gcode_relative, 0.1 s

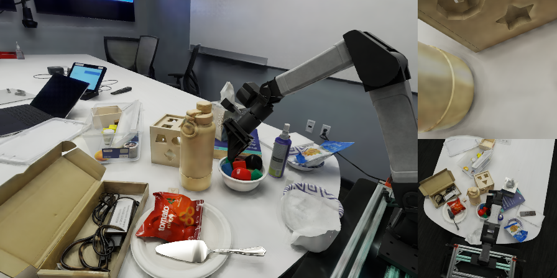R 448 64 68, 38 51 -77, 31 -86 -41, 25. Camera 74 569 429, 62 -65 -44, -70 -71 7

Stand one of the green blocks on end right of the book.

G91 G1 X1.4 Y-3.1 Z4.9 A0.0 B0.0 C0.0 S16.1
